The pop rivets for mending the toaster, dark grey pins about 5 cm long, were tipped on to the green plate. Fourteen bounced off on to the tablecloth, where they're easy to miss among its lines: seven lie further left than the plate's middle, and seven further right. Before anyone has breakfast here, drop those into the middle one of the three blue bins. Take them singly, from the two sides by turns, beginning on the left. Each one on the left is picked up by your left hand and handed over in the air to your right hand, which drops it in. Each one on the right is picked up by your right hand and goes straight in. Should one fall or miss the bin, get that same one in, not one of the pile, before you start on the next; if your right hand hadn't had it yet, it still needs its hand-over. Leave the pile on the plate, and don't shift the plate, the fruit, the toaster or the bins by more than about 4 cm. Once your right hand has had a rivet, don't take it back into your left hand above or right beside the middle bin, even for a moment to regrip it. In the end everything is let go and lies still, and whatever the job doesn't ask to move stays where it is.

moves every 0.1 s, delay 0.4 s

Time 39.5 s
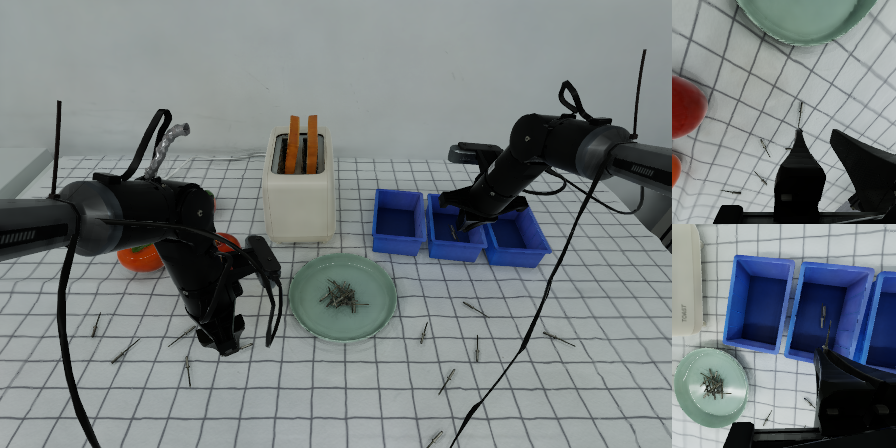C542 R566615373491595530599506509002 L469620315503600495545494411038

R503492508504502499498 L497506503
R503491507504502499498 L497505503
R503491507504502499498 L498504502
R503492507504502500498 L498503501
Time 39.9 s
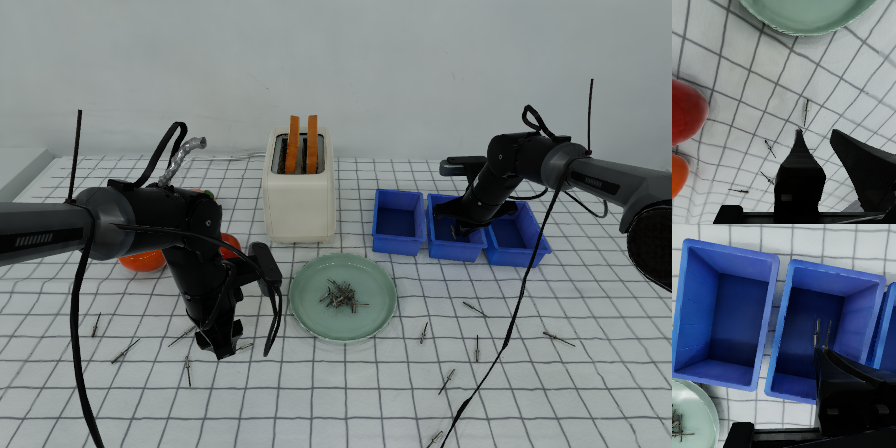C542 R568623377497596529600500509002 L468621315500600495542496410038

R502493506503501500498 L499502500
R502494504
R502495502
R501498500
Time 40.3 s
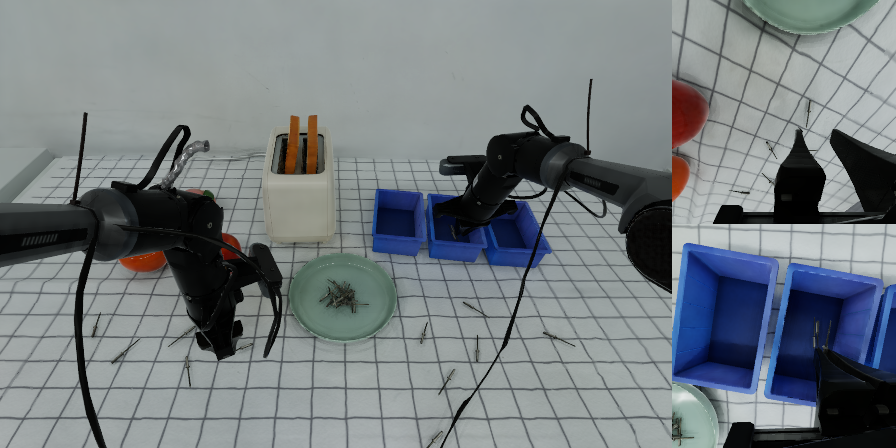C542 R568622378498595531600500508002 L468622316499600496542496409038

hold
hold
hold
R500498500500500500518
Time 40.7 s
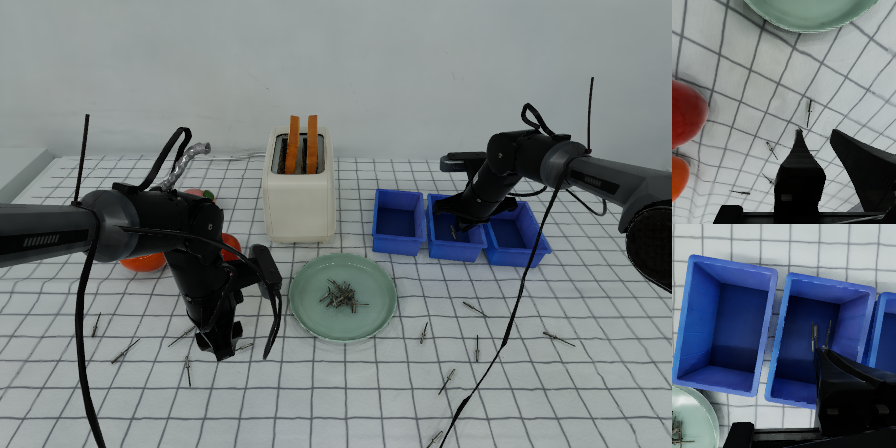C542 R568621379498595532600499508002 L468622316499600496542496409038

R500498500500500500518
R502488494499498500512
R503477489499496499500
R514469466495487497500
R525468446490478495500
R537481429487472494518
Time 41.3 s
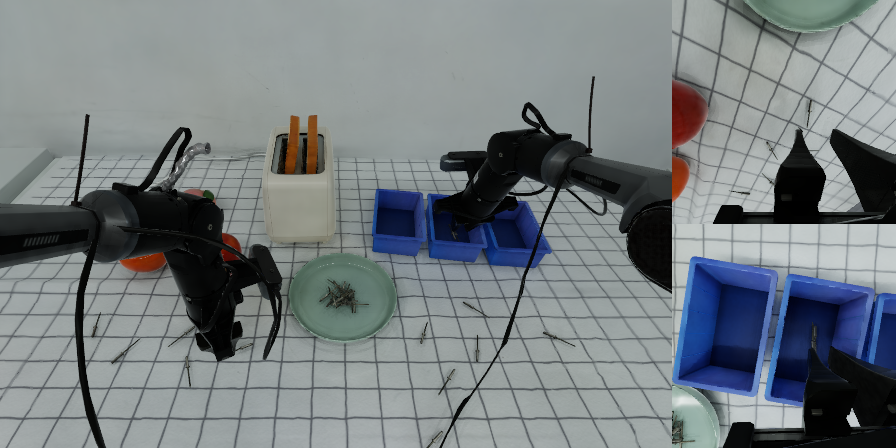C542 R568620379498594533600499508019 L468622316499600496542496409038

R542493422486469493518
R544505420485468493509
R543511420485467494500
R542518421485467494500
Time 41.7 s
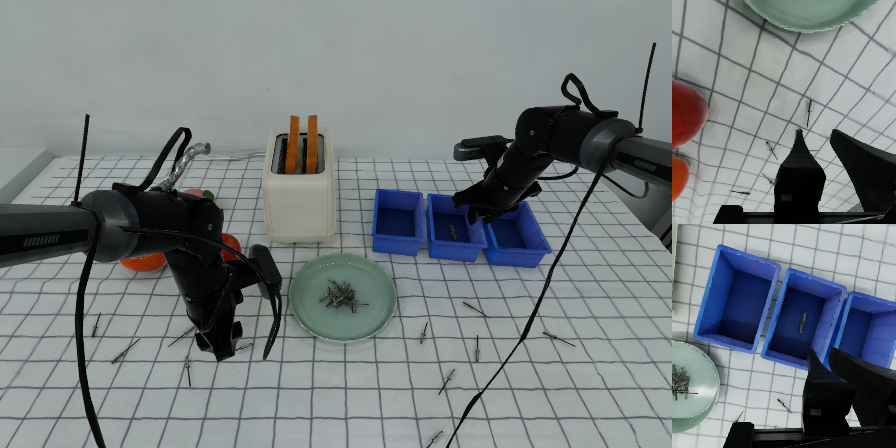C542 R575607366497596528596495528029 L468622316499600496542496409038

R541523422486468495500
R535532432487470495500
R529539443488473496500
R518537465491479497500
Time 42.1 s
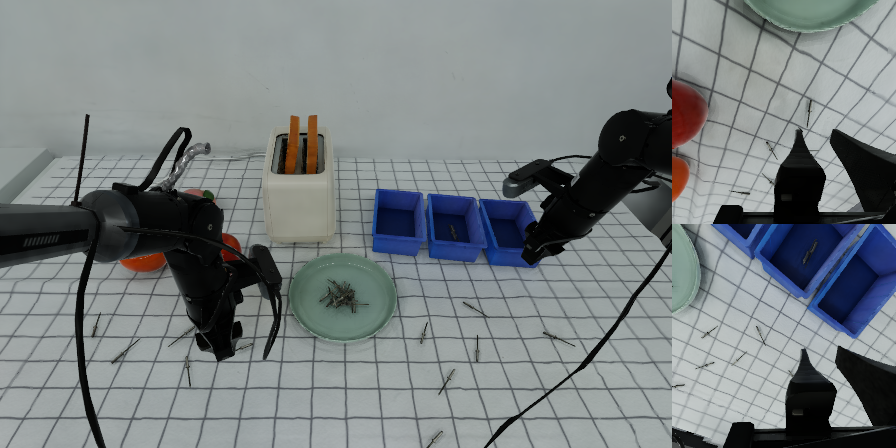C542 R590608341498599513579494561037 L468622316499600496542496409038

R510531481494485497500
R504520491496492499500
R502514493496497500500
R500510493496498501500
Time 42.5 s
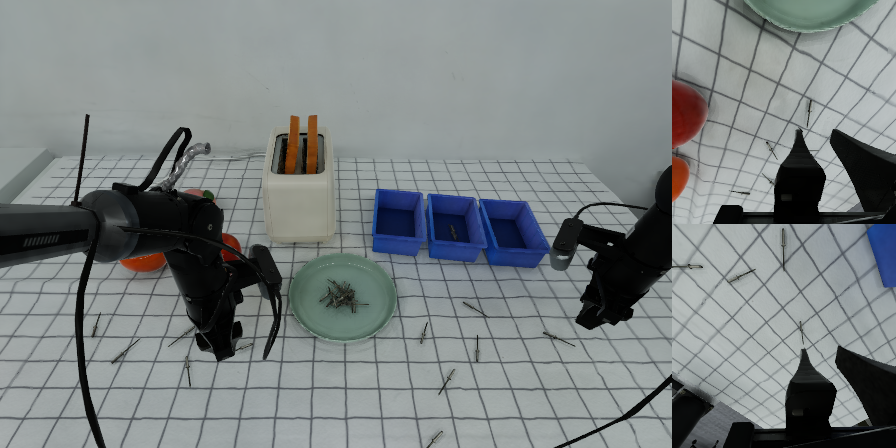C542 R600617322500600500557500582037 L468622316499600496542496409038

R500509493496499501500
R500509493496500501500
R500509493496500501500
R500507494497500501500
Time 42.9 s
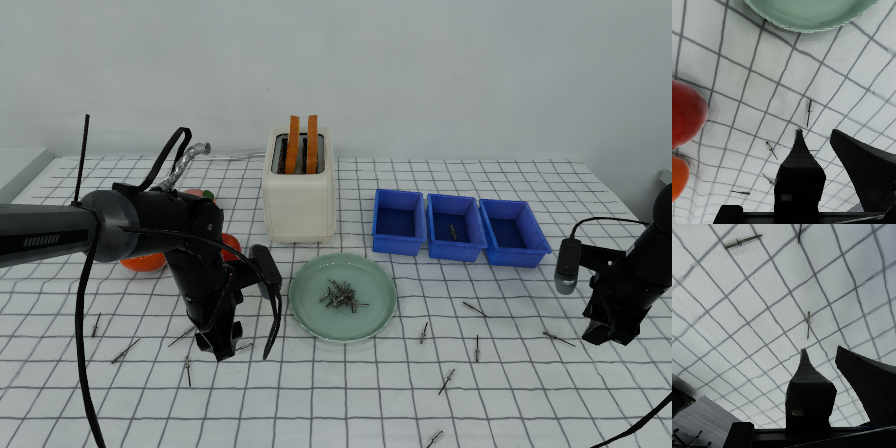C542 R601620321502600501551499586037 L468622316499600496542496409038

R500504496
R499502498
hold
hold
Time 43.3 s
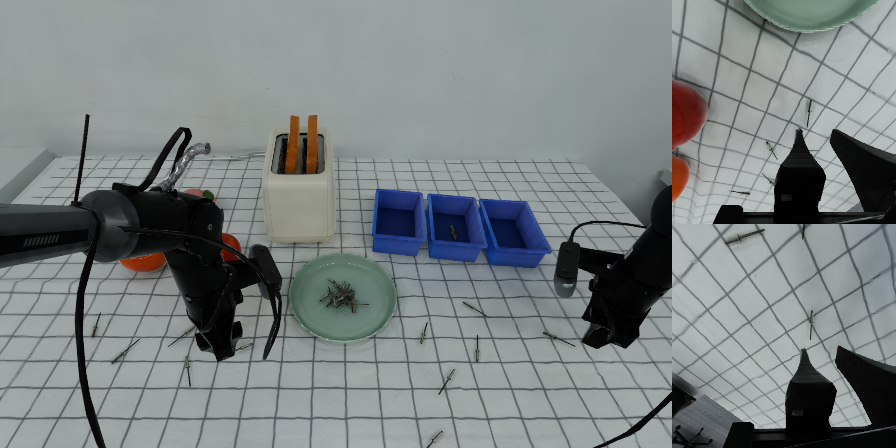C542 R601621320501600498551501586037 L468622316499600496542496409038

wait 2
R498505501500500500484
R496511502500499500484
R493518503500498500492
R492522504
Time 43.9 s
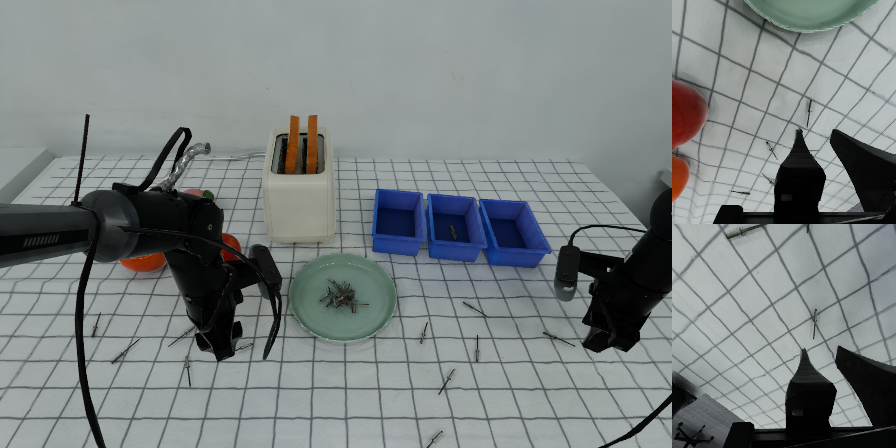C542 R601622319501600497551502586037 L468622316499600496542496409038

R493519504
R495514504
R496510503
R497509503
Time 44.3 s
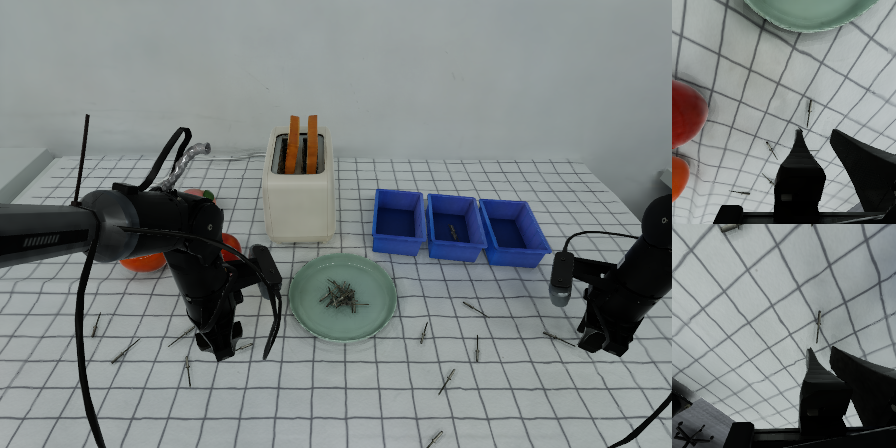C542 R600627319501600496550503587022 L468622316499600496542496409038

R497505502501500500478
R497504502501500500478
R497504499499500500492
R497504497
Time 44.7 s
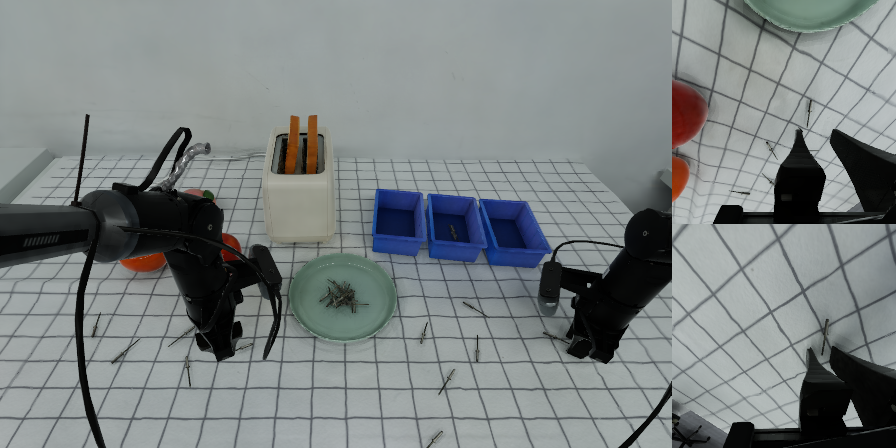C542 R600631320501600497549502587022 L468622316499600496542496409038

R496504497
R496504497
R495492500500502501500
R493481504500505501500
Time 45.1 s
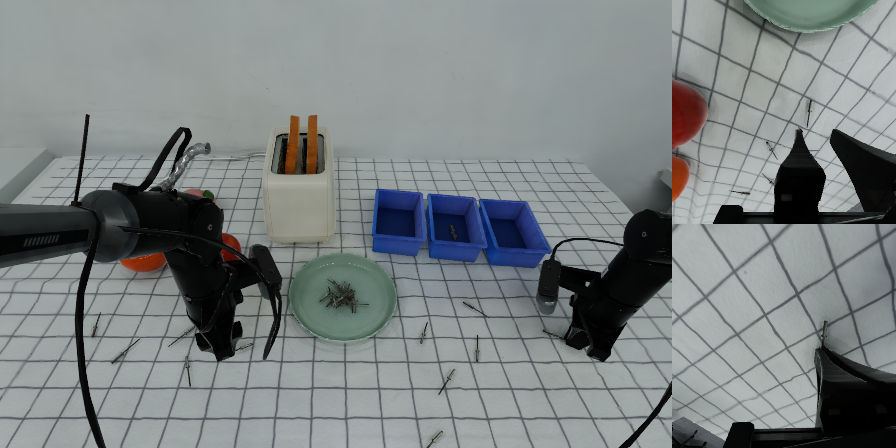C542 R600631321502600499549500587001 L468622316499600496542496409038

R482466523504515504500
R473451544509525506500
R465450563513531507500
R460455569514534508500
R458465572513535508500
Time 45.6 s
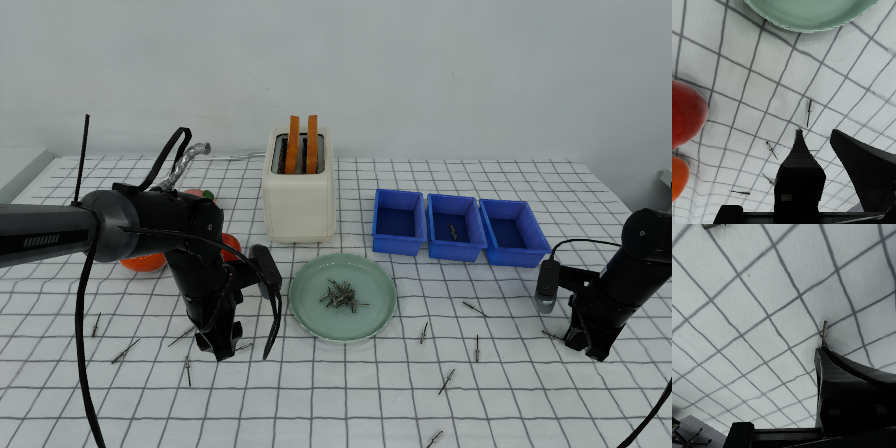C542 R598629322501600497554502584001 L468622316499600496542496409038

R457473572512535509500
R457482574512535509500
R459487575512535508500
R466501568511531507500
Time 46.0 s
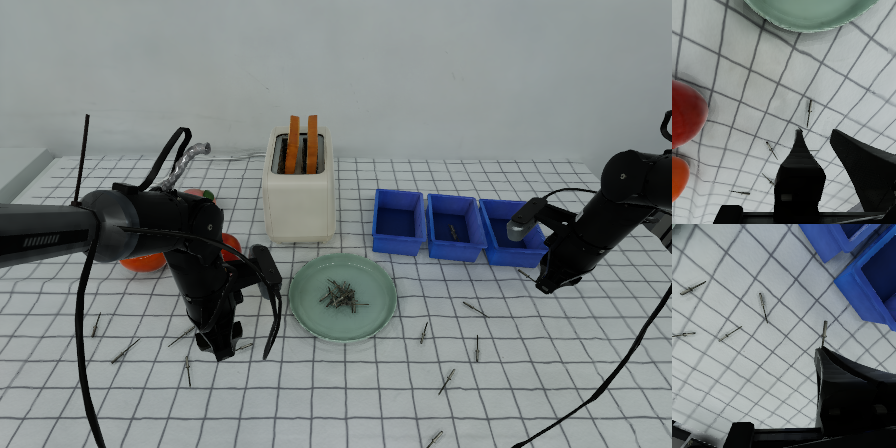C542 R586615344496599513580495560001 L468622316499600496542496409038

R473512560511528506500
R485516542508518503500
R493513528507511502500
R498502517506504500500
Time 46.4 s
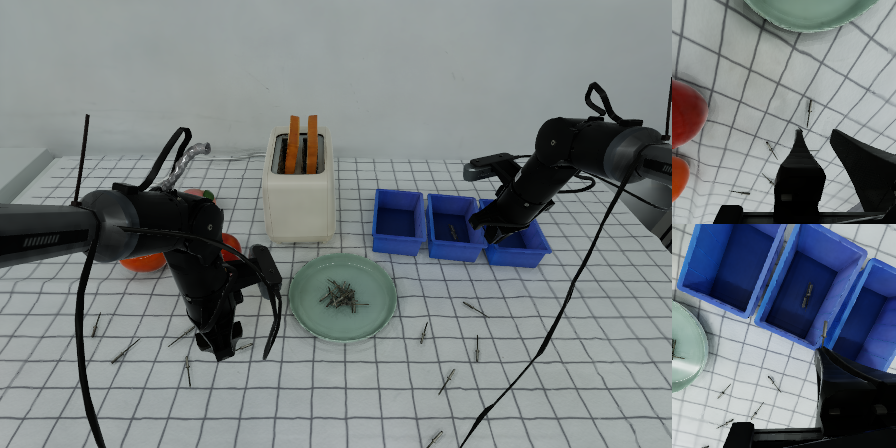C542 R572614368495597525597498524001 L468622316499600496542496409038

R499493512505502500500
R499489510505501500500
R500488509504500500500
R500488508504500500500
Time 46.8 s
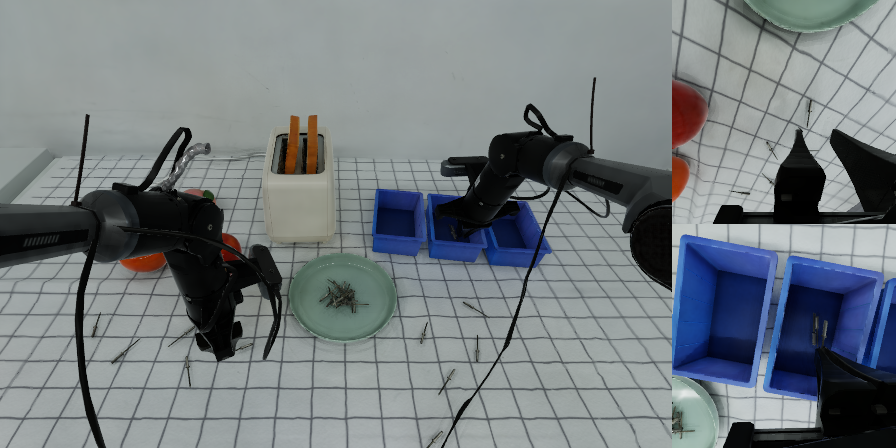C542 R568623377498596529600500508001 L468622316499600496542496409038

R500488508504500500500
R500491505503500500500
R500493504
R500494503
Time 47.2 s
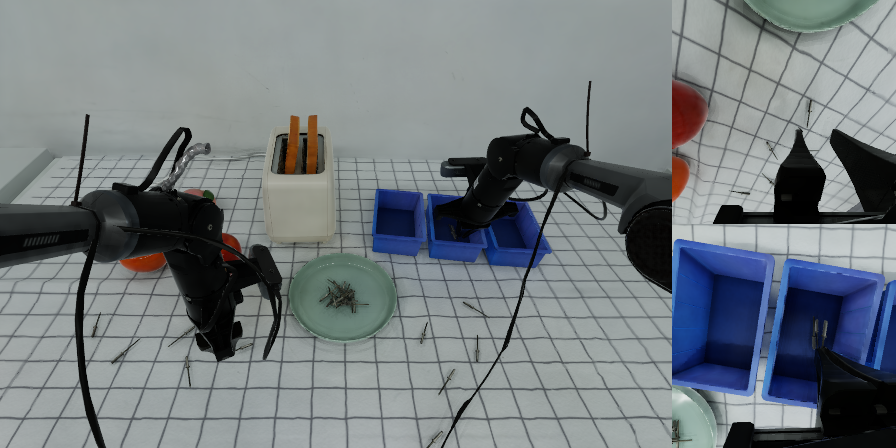C542 R568623378498595530600500508001 L468622316499600496542496409038

R500495502
R500496501
R500498500
R500498500
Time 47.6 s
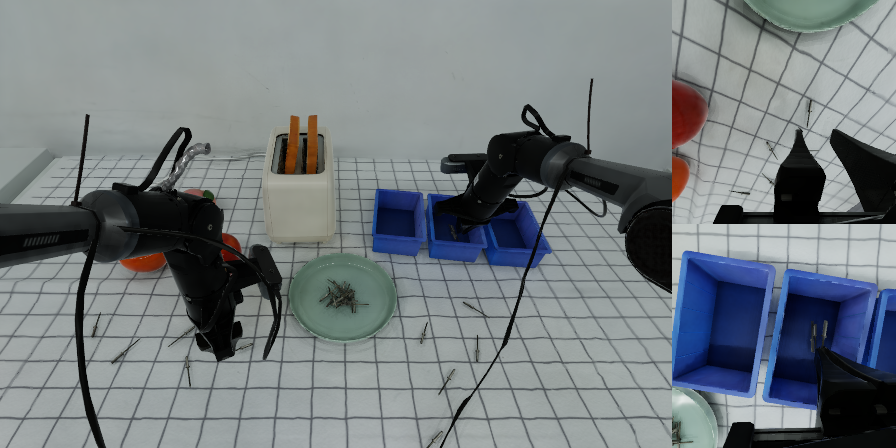C542 R568622379498595531600499508001 L468622316499600496542496409038

hold
hold
hold
hold
hold
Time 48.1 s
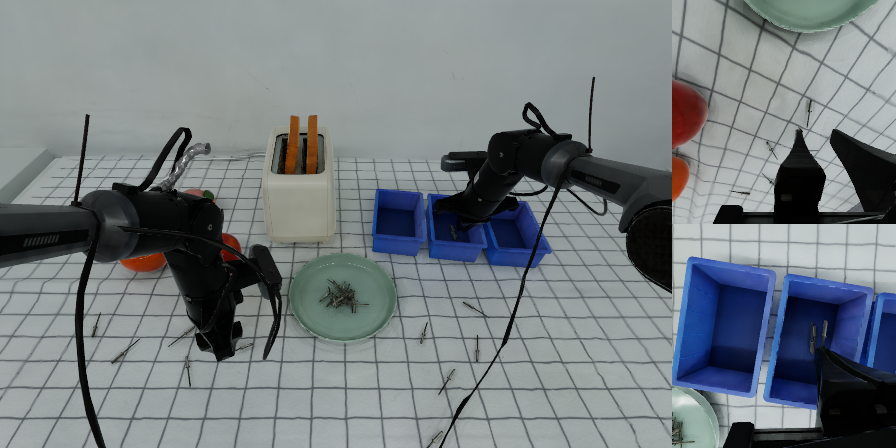C542 R568621379498595532600500508001 L468622316499600496542496409038

R500500499500500500520 L506504504500501500484
R500499499500500500520 L512508507500501500484
R499490494499500501512 L520514511501501500493
R498482488499500503500 L526517516502501500500
R492472466496500509500 L523516515
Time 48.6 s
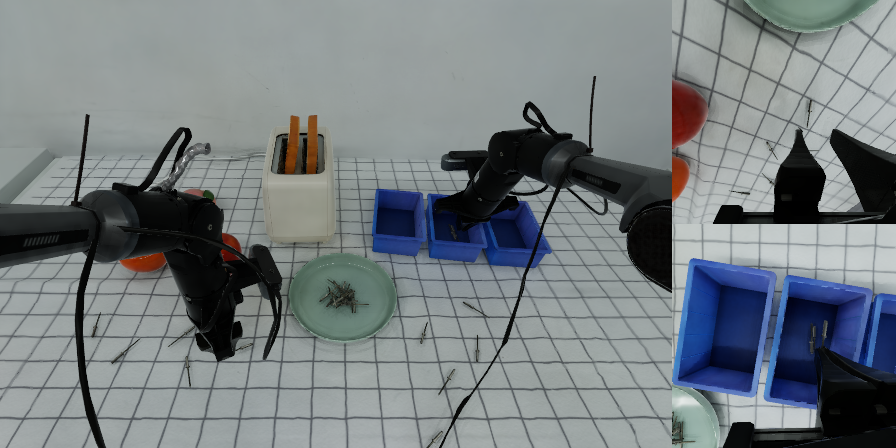C542 R568621379498595532600500508007 L468623315499600495542496409030

R485466445493500516500 L517513513
R479471429490501520519 L510508509
R476477423490501523519 L507506508
R474486420490501523508 L505504506502500499478
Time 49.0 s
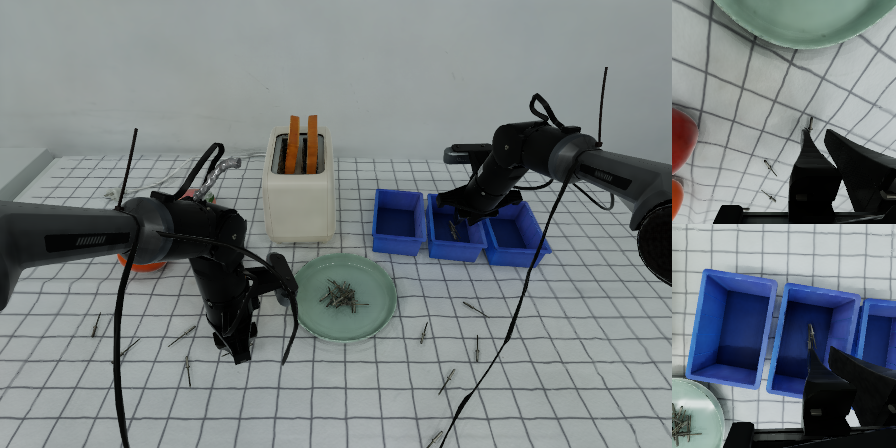C542 R568614377496594534600502508019 L474629318498600494539495408023

R472491419490500524500 L504504504502500499478
R472492421491501524500 L503504502500500499492
R472492422492501524500 L503504501
R471492423492501524500 L506494500499498498500
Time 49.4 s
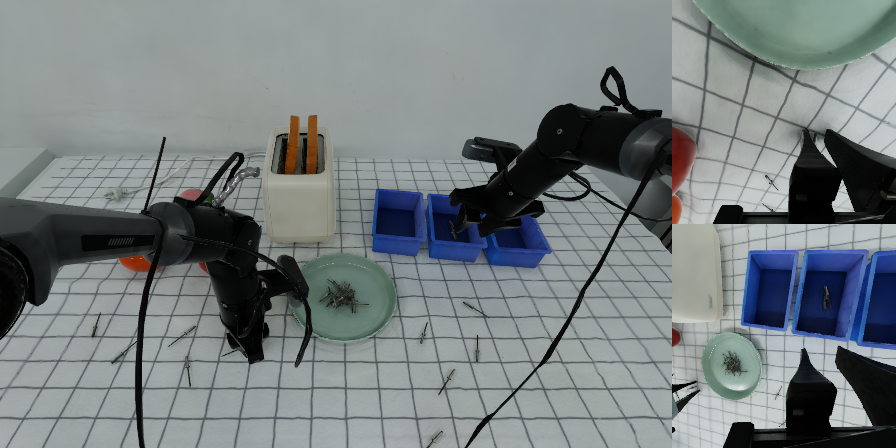C542 R561603352474593526597525505037 L475631320498600496539497408009

R470493423492501524500 L510484499497496496500
R468494423491501524500 L524473492491488489500
R466495422491500524500 L536463486486481482500
R464498429491500523500 L547461481483476477500
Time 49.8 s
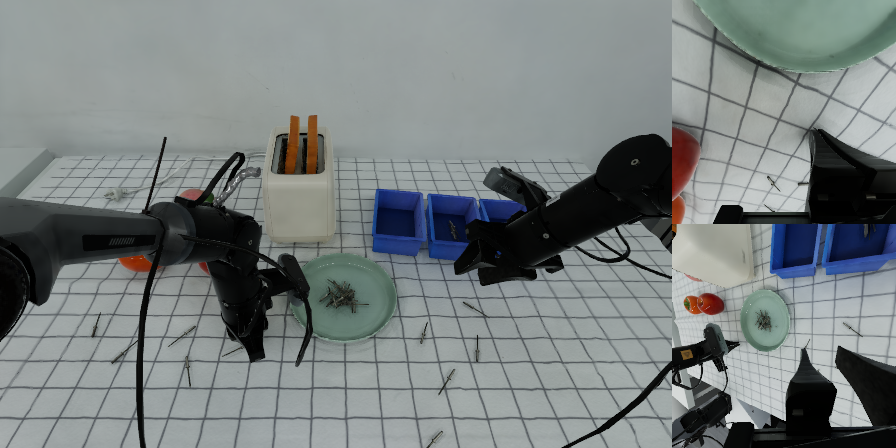C542 R552599326452585519587549500037 L476631320498600496539497408002

R463501437492499521500 L552461479482474475500
R469504458494499516500 L555465478481473475500
R475506477496500512500 L557467478481473475500
R485504492498501507500 L558468479481473475500
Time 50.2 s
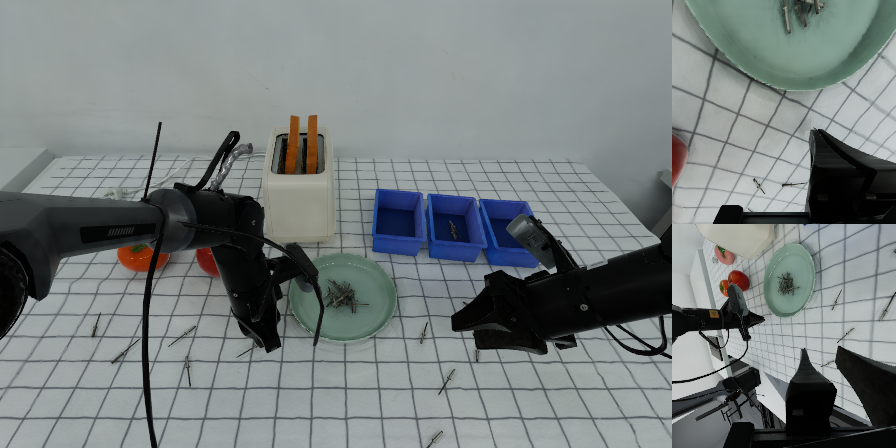C542 R543598301433572515572569493037 L485624317514598486551480416002

R492502497499501504500 L558470477481474475500
R496502497 L559472475481474474500
R498503497 L560473477482474474500
R498503497 L555474482484476476500
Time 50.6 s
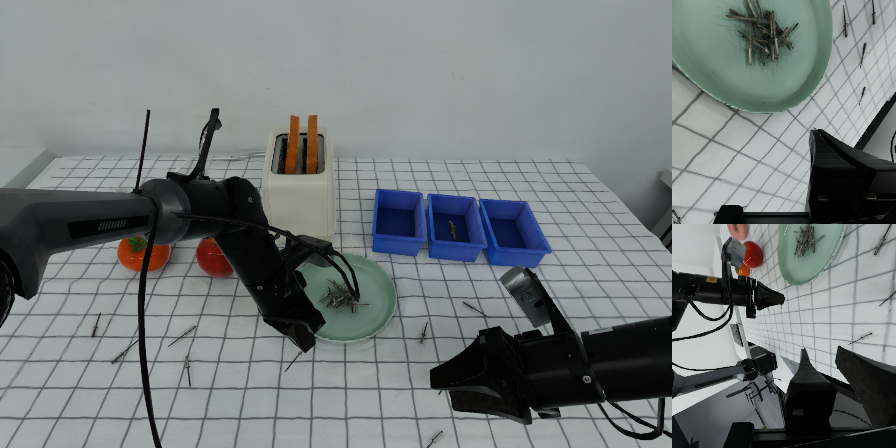C542 R535599291423563512562578490037 L503616311545586477565451442002

R498503497 L550475485486478478500
R498503497 L537478489490484483500
R499503497 L526481493494489488500
R499502498 L515485497498494492500
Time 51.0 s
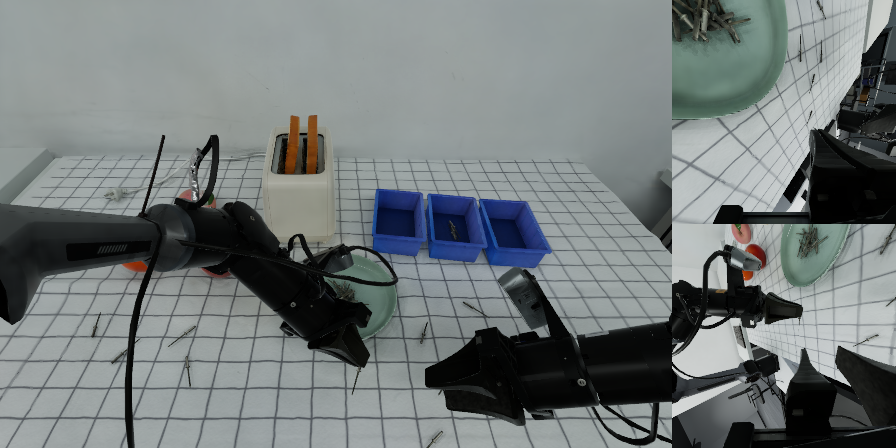C542 R535599291423562513561578490037 L521611303571566477561425475002

L508487499500497495500
L504489499501499497500
L503490499501500497500
L503490499501500497500
